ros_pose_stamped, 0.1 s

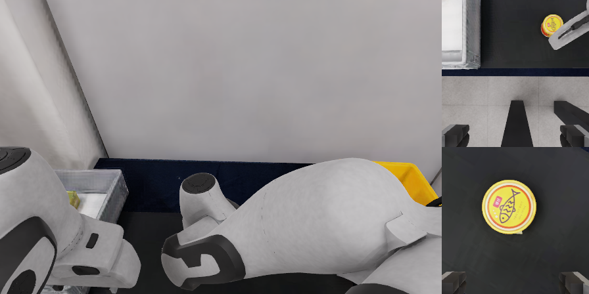R 507 78 87, -1 1 -100, 52 -85 -2, 78. L 331 251 308, 0 1 -100, 0 -100 -1, 78. Camera 149 10 762, 77 4 -64, 4 -100 -1
right_pose: {position: {x: 0.5074, y: 0.0780, z: 0.0869}, orientation: {x: -0.963, y: -0.271, z: 0.004, w: 0.007}}
right_gripper: {position: 0.0780}
left_pose: {position: {x: 0.3307, y: 0.2514, z: 0.3083}, orientation: {x: -1.000, y: 0.001, z: -0.001, w: 0.007}}
left_gripper: {position: 0.0778}

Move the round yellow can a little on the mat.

right_pose: {position: {x: 0.5144, y: 0.0859, z: 0.0730}, orientation: {x: -0.963, y: -0.270, z: 0.001, w: -0.001}}
